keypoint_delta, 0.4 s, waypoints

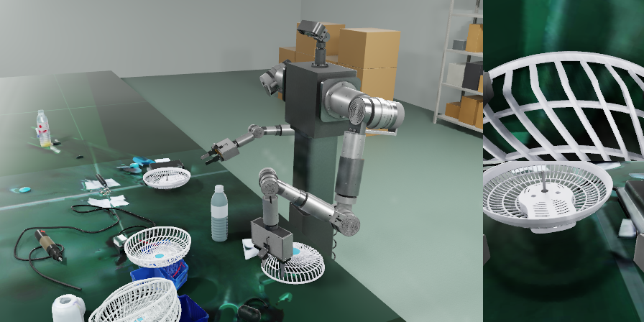R -177 785 2167, -87 37 -31, -33 1 94, 80. L 103 869 1341, 5 100 4, -65 0 76, 80. Camera 901, 0 34 94, 100 0 0

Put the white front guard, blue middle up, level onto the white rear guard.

R500500500500500500500500500 L518501518505500503500500499
